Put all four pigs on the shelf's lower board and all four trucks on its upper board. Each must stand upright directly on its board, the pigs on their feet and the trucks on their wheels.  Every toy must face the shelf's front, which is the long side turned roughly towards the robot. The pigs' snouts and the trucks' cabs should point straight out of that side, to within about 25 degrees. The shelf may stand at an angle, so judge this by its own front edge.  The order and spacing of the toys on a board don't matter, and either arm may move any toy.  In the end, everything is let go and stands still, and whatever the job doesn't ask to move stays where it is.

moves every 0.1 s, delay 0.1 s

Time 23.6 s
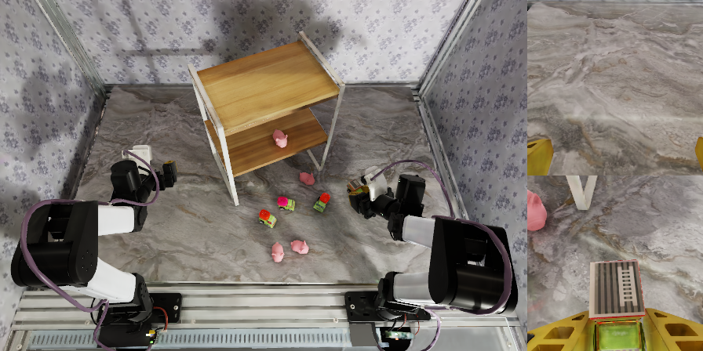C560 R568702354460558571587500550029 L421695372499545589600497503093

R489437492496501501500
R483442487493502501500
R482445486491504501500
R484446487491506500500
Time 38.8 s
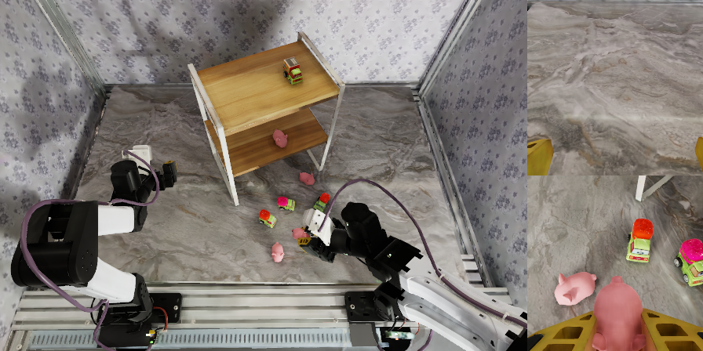C560 R524691316426557535541497591021 L421695372499545589600497503093

R518456552498531503500
R519451565501534505500
R519452568503534506500
R518451568505532506500
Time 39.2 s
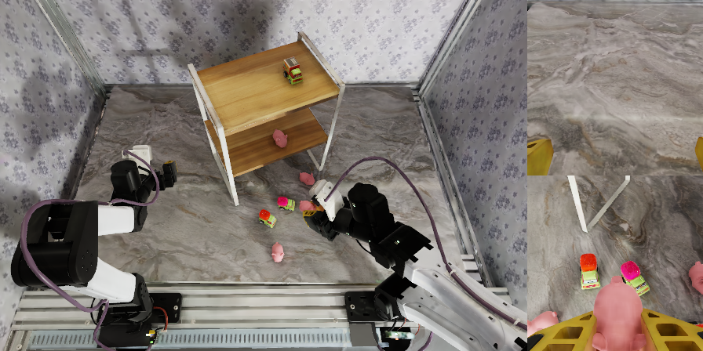C560 R529678333439555557568500573021 L421695372499545589600497503093

R515451561508528507500
R514450557510525507500
R511456545510519506500
R509463537508516504500
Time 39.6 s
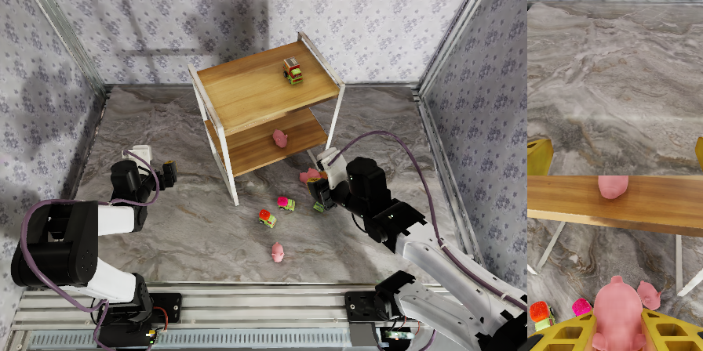C560 R532670347452552570583500556021 L421695372499545589600497503093

R506471525507511503500
R504477518506507503500
R503481512505504502500
R502482511505503502500
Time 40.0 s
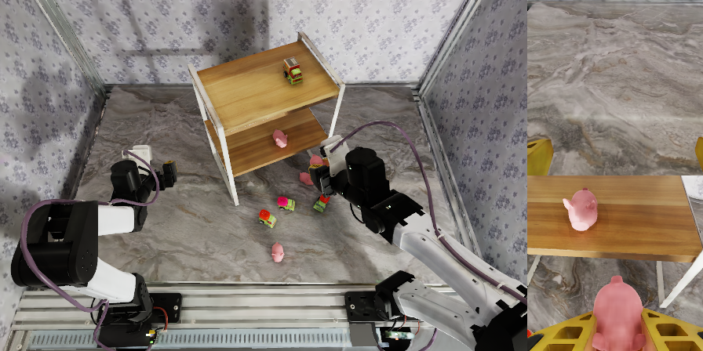C560 R534666352458550576587500549021 L421695372499545589600497503093

R501483510505503502500
R501482510505503502500
R500484508504502502500
R500489506503501501500
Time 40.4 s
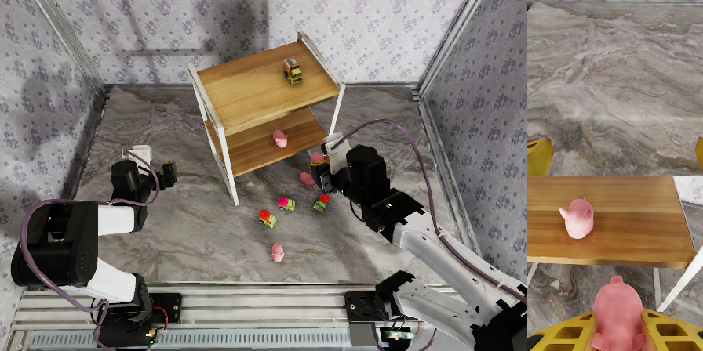C560 R534663354459547578588500547021 L421695372499545589600497503093

R500495503
hold
hold
hold
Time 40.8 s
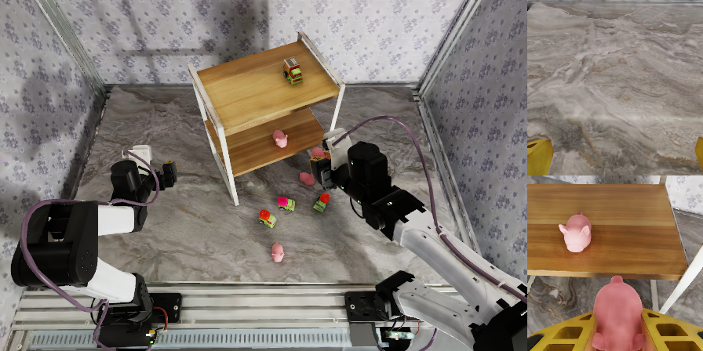C560 R534662355459545579589500546021 L421695372499545589600497503093

hold
R496501507500502500500
R493503514500505500500
R487504526500506500500
R484503532501507501500
R482500530502505502500
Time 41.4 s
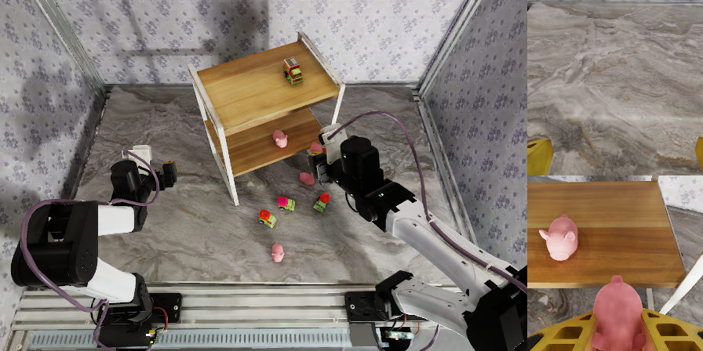C560 R533664361464548580591499541021 L421695372499545589600497503093

R483498526502503502500
R485497521502501502500
R486497518
R488499514
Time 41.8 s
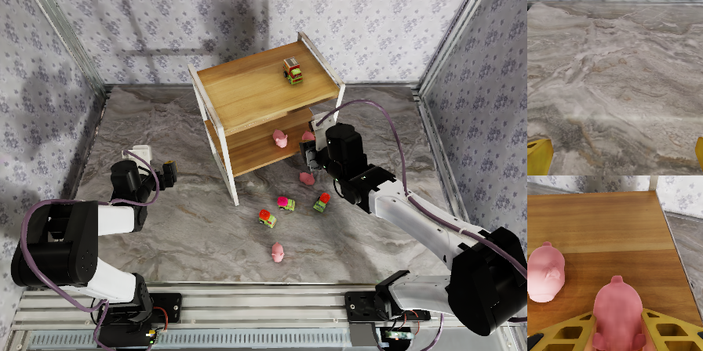C560 R529665370467547582593499538021 L421695372499545589600497503093

R491502510
R492504508
R493505506
R493505505
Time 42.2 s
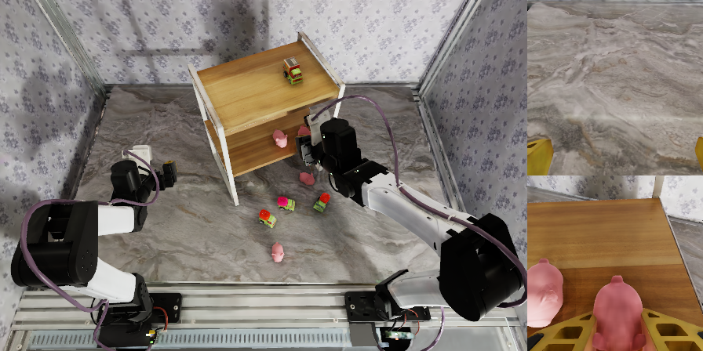C560 R527665374467546582593499538021 L421695372499545589600497503093

R494505504
R495507503
R495506501
R495506499
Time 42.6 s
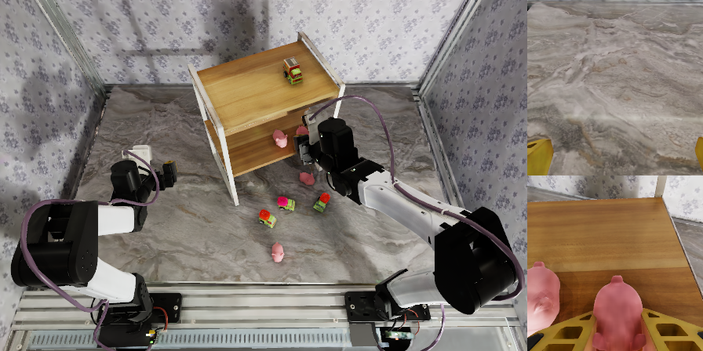C560 R526667376467546582593499538021 L421695372499545589600497503093

R496506498
R496507497
R497508497
R497508497
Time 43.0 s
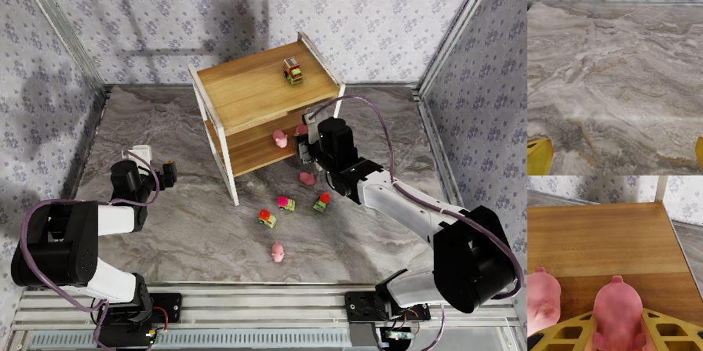C560 R526666376467545583593499538021 L421695372499545589600497503093

R498508497
R498507497
R499506497
R500506497
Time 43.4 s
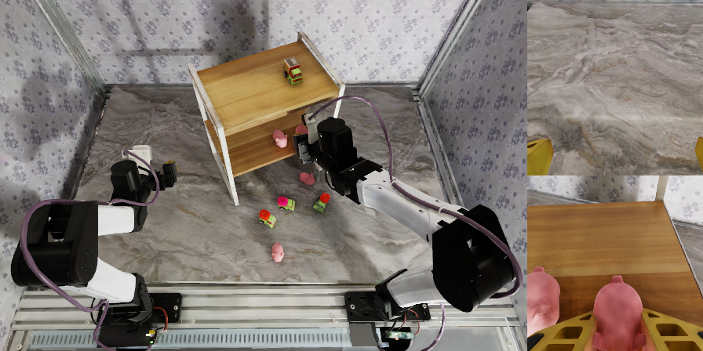C560 R526666376467545583593499538021 L421695372499545589600497503093

R500506497
R500505498
R499502499
hold
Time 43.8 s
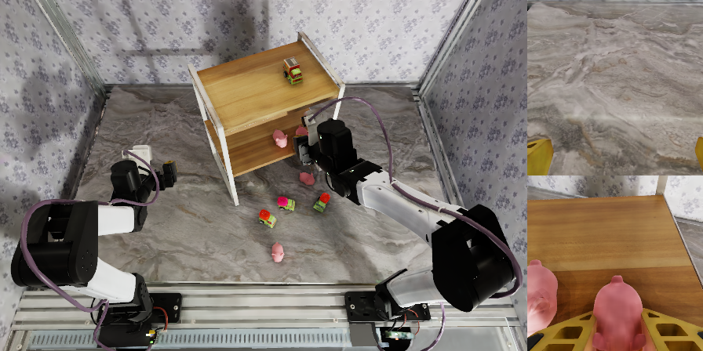C560 R526668376467546582593499538021 L421695372499545589600497503093

hold
R499500499500500500526
R499500499500500500526
R499500499500500500515
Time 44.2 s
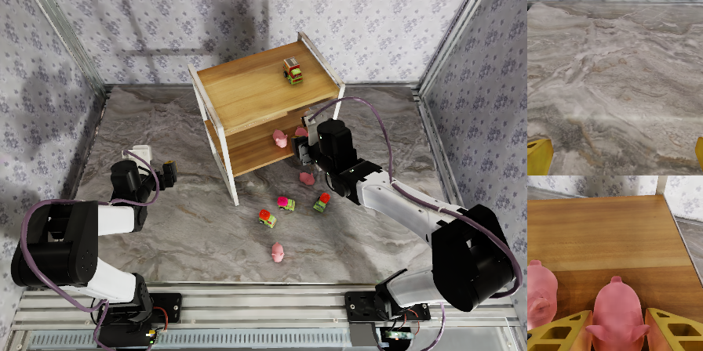C560 R526668376467546582593500538039 L421695372499545589600497503093

hold
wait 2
R503499491
R507498483
R512494471
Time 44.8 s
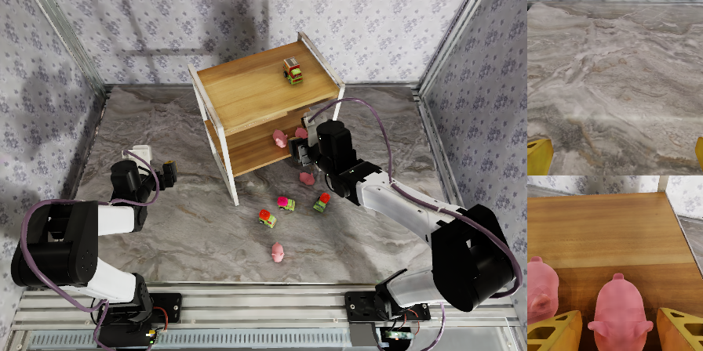C560 R526669375467546582593500538046 L421695372499545589600497503093

R516488462
R518488462499506499500
R519490465497511498500
R520502470494522497505
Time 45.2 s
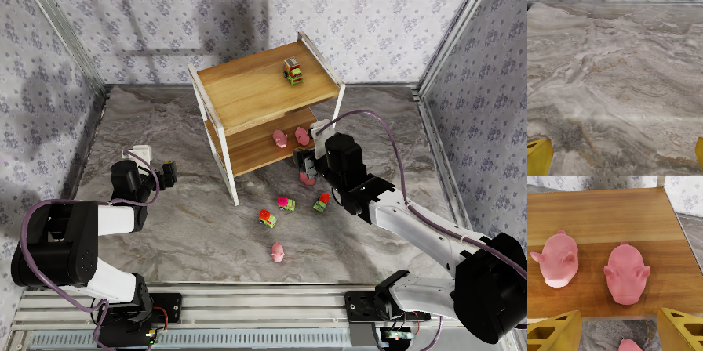C560 R528664364466543583593501538046 L421695372499545589600497503093

R524514471490531496505
R528533468490538495505
R533543465491542495500
R535549466494541495500
